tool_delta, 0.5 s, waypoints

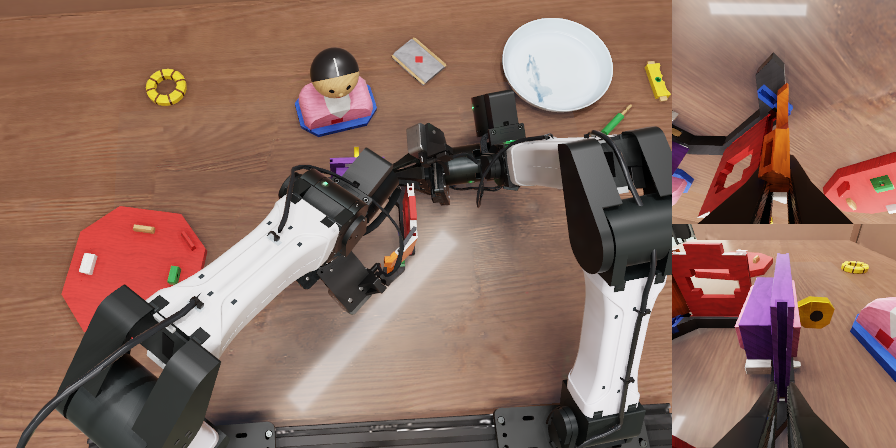R 68 814 362, -95 30 0, 0 -1 100, 9. L -53 766 225, -19 97 15, -68 -2 -73, 9. Camera 850, -2 94 33, 100 2 0

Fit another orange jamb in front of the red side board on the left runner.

R500500500500500500491 L504497499502501500491
